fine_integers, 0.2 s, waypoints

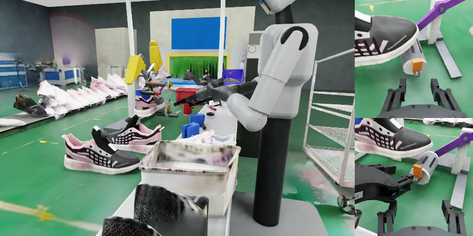R 442 -143 76, 90 34 -26, 36 -93 0, 71. L 495 -83 83, 87 -25 -41, -28 -96 0, 40. Camera 146 1144 328, 27 -93 -25, -96 -28 1
44237,-14275,7629,-22935,-4199,-17579,7083,49499,-8319,8330,24945,-3466,16056,3955

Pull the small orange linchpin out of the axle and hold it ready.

44238,-14275,7630,-22935,-4199,-17579,7240,49625,-8347,8340,24949,-3460,16105,3846
